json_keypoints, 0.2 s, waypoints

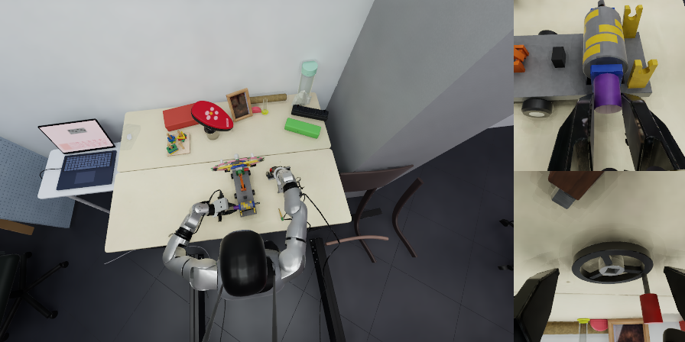R 430 -156 17, 50 11 -86, -21 98 1, 81. L 253 60 55, 10 -83 -55, -99 -12 -1, 19. Camera 45 -41 994, 38 -2 -93, -9 -100 -2
{"right": {"points": [370.6, -169.0, 120.1, 440.6, -205.4, 16.5, 419.8, -106.4, 17.1]}, "left": {"points": [240.2, 159.1, 120.8, 233.1, 57.4, 54.5, 272.2, 62.1, 54.7]}}

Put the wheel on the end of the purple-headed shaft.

{"right": {"points": [369.6, -168.5, 117.8, 434.3, -186.0, 13.9, 422.5, -127.9, 13.6]}, "left": {"points": [240.2, 159.1, 120.8, 242.7, 58.6, 54.5, 262.6, 61.0, 54.7]}}
